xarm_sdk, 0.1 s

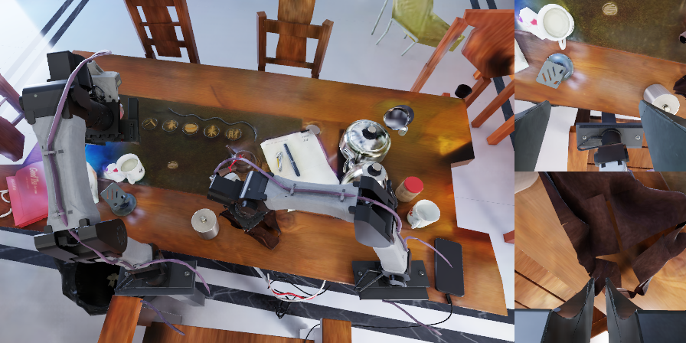R 129 68 91, 18 16 -97, 64 -77 -1, 10. L 270 384 320, 48 1 -88, 1 -100 0, 87. Camera -155 37 915, 49 1 -87, 0 -100 -1
right.set_servo_cartesian([129.0, 68.2, 90.7, -179.6, -14.1, 39.7])
right.set_gripper_position(101)
left.set_servo_cartesian([269.7, 383.9, 320.4, 180.0, -28.4, 0.7])
left.set_gripper_position(850)

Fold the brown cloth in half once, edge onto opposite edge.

right.set_servo_cartesian([135.5, 64.2, 63.3, -194.6, -12.7, 43.2])
right.set_gripper_position(0)
left.set_servo_cartesian([269.9, 384.0, 320.7, 180.0, -28.5, 0.7])
